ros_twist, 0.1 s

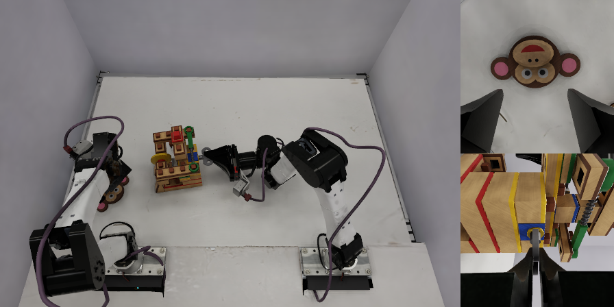R 307 81 115, -17 99 0, 0 0 100, 6. L 214 391 85, 27 49 -83, 84 -54 -4, 80. Camera -167 21 965, 49 -1 -87, 0 -100 1

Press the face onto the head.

right_twist: {linear: {x: 0.000, y: 0.000, z: 0.000}, angular: {x: 0.00, y: 0.00, z: 0.00}}
right_gripper: {position: 0.000}
left_twist: {linear: {x: -0.002, y: 0.013, z: -0.037}, angular: {x: 0.00, y: 0.02, z: 0.04}}
left_gripper: {position: 0.080}
